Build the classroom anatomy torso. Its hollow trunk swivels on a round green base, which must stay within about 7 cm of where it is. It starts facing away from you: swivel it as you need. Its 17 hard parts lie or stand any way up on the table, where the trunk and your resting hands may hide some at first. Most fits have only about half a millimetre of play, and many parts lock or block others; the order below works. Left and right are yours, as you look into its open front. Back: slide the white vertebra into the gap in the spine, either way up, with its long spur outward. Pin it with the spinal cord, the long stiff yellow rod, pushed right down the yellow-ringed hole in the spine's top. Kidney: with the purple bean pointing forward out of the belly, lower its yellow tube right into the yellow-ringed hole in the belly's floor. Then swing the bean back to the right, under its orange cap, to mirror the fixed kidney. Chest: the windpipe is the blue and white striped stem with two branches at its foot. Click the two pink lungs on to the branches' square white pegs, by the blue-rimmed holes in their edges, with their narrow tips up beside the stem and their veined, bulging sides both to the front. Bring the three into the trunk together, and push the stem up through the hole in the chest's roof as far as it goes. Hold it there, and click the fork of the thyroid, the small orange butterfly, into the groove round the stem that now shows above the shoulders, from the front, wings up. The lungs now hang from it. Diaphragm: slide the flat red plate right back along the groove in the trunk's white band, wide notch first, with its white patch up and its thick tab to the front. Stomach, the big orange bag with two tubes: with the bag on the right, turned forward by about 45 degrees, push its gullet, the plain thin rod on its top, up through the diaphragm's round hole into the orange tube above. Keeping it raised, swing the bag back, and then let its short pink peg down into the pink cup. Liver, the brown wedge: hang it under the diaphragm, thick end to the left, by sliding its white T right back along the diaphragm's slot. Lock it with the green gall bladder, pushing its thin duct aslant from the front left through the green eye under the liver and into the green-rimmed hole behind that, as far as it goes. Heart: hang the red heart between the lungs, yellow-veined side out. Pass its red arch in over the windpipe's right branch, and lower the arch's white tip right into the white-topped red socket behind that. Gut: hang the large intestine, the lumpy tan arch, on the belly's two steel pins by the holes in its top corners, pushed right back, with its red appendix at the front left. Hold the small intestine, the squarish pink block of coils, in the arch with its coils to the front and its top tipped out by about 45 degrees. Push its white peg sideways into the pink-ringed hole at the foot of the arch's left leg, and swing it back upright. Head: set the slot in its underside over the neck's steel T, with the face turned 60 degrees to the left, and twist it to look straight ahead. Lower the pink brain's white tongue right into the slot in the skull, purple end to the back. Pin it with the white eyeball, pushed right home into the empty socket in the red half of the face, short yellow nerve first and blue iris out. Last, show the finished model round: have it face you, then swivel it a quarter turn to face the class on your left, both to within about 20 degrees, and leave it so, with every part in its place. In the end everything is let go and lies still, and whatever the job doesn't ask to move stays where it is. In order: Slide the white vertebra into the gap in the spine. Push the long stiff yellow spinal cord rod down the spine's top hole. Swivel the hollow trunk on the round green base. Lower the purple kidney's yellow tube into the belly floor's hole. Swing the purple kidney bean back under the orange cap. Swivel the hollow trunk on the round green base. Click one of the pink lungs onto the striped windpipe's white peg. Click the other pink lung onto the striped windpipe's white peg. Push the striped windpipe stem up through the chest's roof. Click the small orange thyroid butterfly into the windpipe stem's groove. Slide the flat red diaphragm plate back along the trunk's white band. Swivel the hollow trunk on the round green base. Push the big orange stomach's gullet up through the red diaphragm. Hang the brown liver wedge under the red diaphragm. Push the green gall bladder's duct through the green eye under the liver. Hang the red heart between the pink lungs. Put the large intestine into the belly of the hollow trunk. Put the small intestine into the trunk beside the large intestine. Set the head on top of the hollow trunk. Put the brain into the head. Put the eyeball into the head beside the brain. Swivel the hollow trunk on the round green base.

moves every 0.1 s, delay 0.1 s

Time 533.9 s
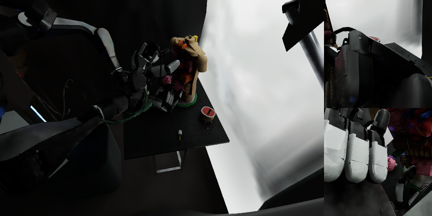C549 R504587391590534527533488406079 L515638400583516554554500416037

hold
L500499502
L500498502
L500497501
L500497501
L500497501
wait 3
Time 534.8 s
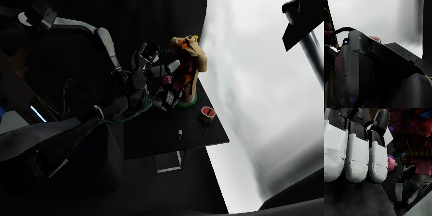C549 R504587391590534527533488406079 L515638401583516554555500416037

hold
L501499501
L501499501
L500499502
L500499503
L499500502
L499500502
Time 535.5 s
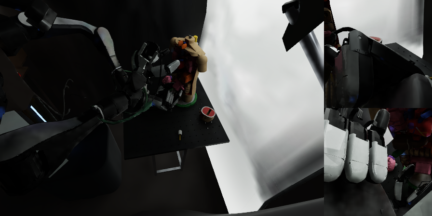C549 R504587391590534527533488406079 L515638402583516554555501416037

L498499502
L498499503
L499499502
L500499501
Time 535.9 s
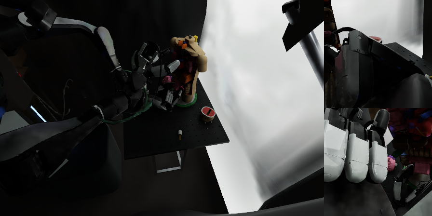C549 R504587391590534527533488406079 L514638402583516554555501416037

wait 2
L499499501
L499499502
L499499502
L499499503
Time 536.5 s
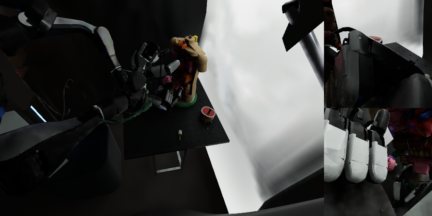C549 R504587391590534527533488406079 L514638402583516554555501416037

L499499503
L499500503
L499500502
L499500502
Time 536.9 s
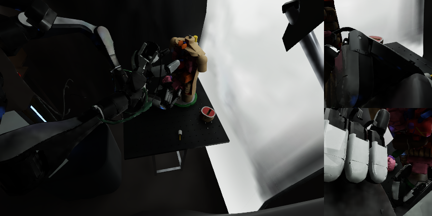C549 R504587391590534527533488406079 L514638403583516554555501416037

L499500502
hold
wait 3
R503505492503500507500
R506511483506500514500 L500500499
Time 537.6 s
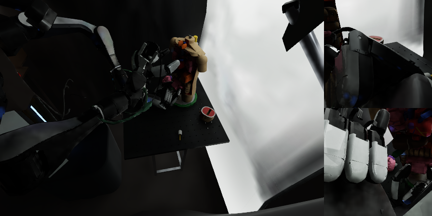C549 R505588391590535527533489406079 L513638403583516554555501416037

R510513477508500517500 L500501499
R512512476508501517500
R513511477509502517500 L500500499499500502490
R513511479509502516500 L500499498497500504490
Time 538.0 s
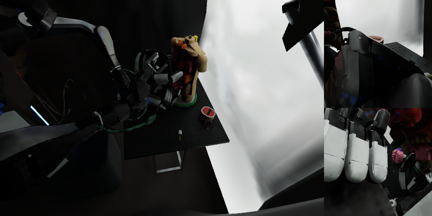C549 R508592383579552532533507406079 L513638403583516554555501416037

R515512481509502516500 L501499499496500505490
R516513481509502516500 L501498500496500505490
R519513482510502516500 L501498500497500505490
R520513483510503515500 L500498500497500506490
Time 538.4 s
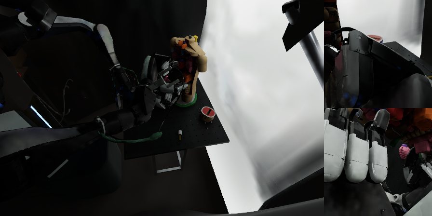C549 R513597375567564538527527407079 L513638403581523553555500416037

R523514485510504515500 L501498500496500506490
R522517488511503515500 L501498500496500506490
R524518490511504515500 L501498500496500505490
R526520490510504515500 L501498500496500505490
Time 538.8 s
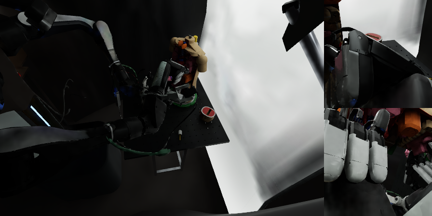C549 R522603369554571545514545412079 L514637403579531552555500416037

R527522493511504514500 L501498500497500505490
R528524495511505514500 L501498501496500505490
R527526498511505513500 L501498501496500505490
R523524501509505511500 L501498500497500505490
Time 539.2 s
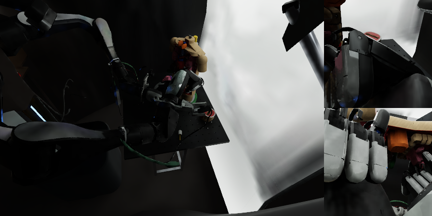C549 R533611365543573553497560420080 L514637403577538551555500416037

R517521503507503509500 L501499500497499504490
R513518504506502507500 L501499500498500503490
R511515504505502505500
R509513504504502504500 L500499501499500502490
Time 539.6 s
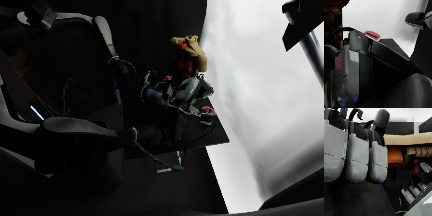C549 R540618364537572558486566426080 L514636403576543550555500416037

R506511504503501504500
R504509504503501503500 L501500500498500502490
R504508503503501503500
R504508503503501503500 L501499500
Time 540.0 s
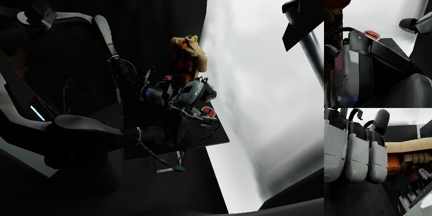C549 R542621365535572561481569430080 L514636404575544549555500416037

R504507503502501502500 L500500500499500502490
R502504502 L500499500498500504490
R500502502 L501499501497500505490
R499501502 L501499501496500505490
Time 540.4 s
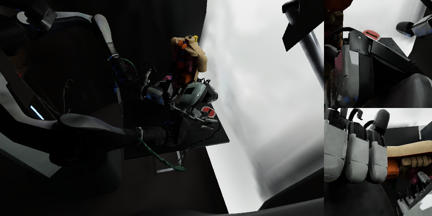C549 R544623365534571562479570431080 L514636404573548548555500417037

L501499501496500505490
L501499501497500506490
L500499500497500506490
L500499500498500504490
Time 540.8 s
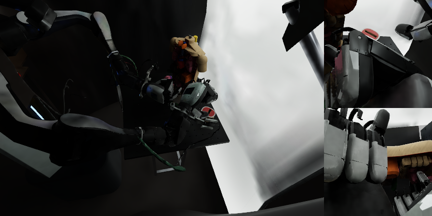C549 R544623365534571562479570431080 L514635404570555546555500417037

hold
hold
hold
hold
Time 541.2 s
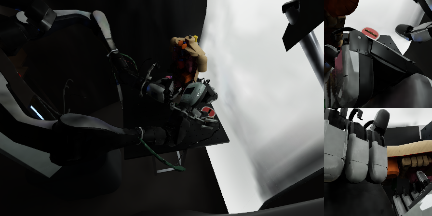C549 R544623365534571562479570431080 L514635404569557545555500417037

L500500501498500503490
L501499501496500505490
L501499501497500503518
L500500501499500501518
L499501500500500501512
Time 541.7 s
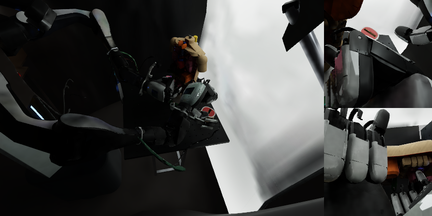C549 R544623365534571562479570431080 L515635404566561543555499417039

L499501499500500501508
L500501498500500500506
L500500498500500500505
L499501499500500500505
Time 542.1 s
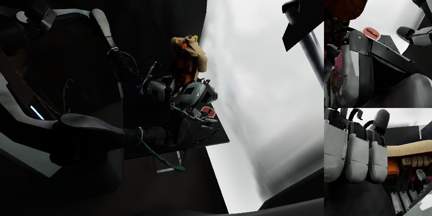C549 R544623365534571562479570431080 L515635405565562544556499417044

L499500499500501500505
hold
hold
L498501498
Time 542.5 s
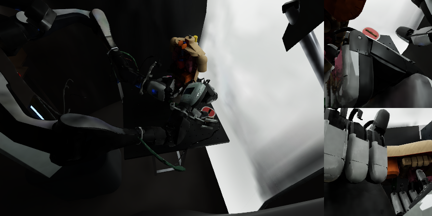C549 R544623365534571562479570431080 L515635404566562544556499417045

L495501497
L494500496
L493500496
L493501496
